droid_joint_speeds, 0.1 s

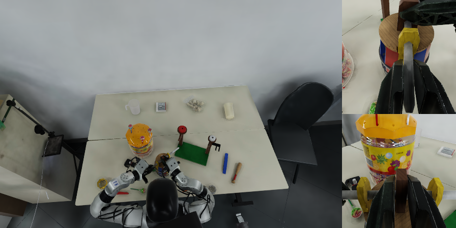R joints -32 -22 15 -53 59 60 -33, 282 9 178, 80 58 -15, 58 -81 0, 10. L joints -28 68 11 -46 -90 63 -2, 241 67 160, 50 -73 -47, -81 -58 2, 10. Camera -106 -13 1159, 57 -3 -82, -5 -100 0

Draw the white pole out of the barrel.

[0.00, 0.00, 0.00, 0.00, 0.00, 0.00, 0.00, 1.00, 0.02, 0.02, 0.00, 0.02, 0.01, 0.03, -0.05, 1.00]
